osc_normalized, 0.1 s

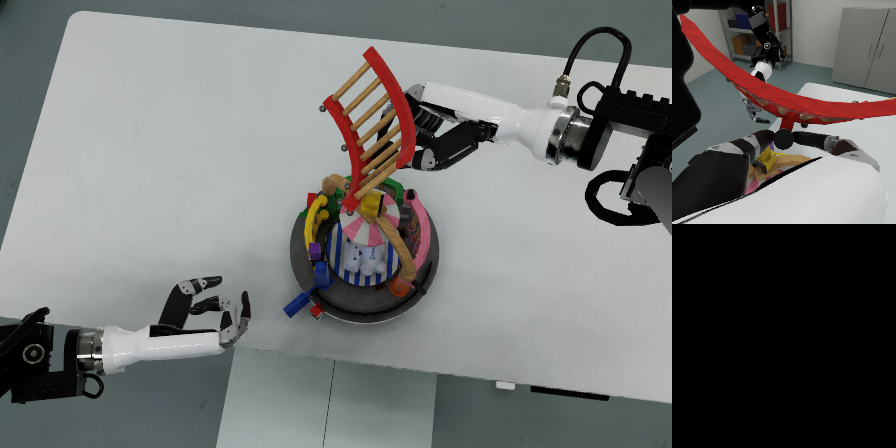R 417 -25 276, -44 86 -26, 90 44 -5, 14, tips -25 138 199, -32 171 214, -39 127 163, -60 130 156, -82 134 150. L 286 161 94, 82 -31 -48, -42 -90 -13, 32, tips 28 113 189, 30 181 200, 37 127 148, 58 132 142, 80 136 135. Camera 184 -1 773, 29 4 -96, 9 -100 -1

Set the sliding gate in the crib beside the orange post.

[-0.046, -0.192, 0.020, -0.197, -0.104, -0.010, 1.00, 0.000, 0.000, 0.000, 0.000, 0.000, 0.000, 0.000, 0.000, 0.000, 0.000, 0.000, 0.000, 0.000, 0.000, 0.000, 0.000, 0.000, 0.000, 0.000, 0.000, 0.000, 0.17, 0.000, 0.000, 0.000, 0.000, 0.000, 0.000, 0.000, 0.000, 0.000, 0.000, 0.000, 0.000, 0.000, 0.000, 0.000]
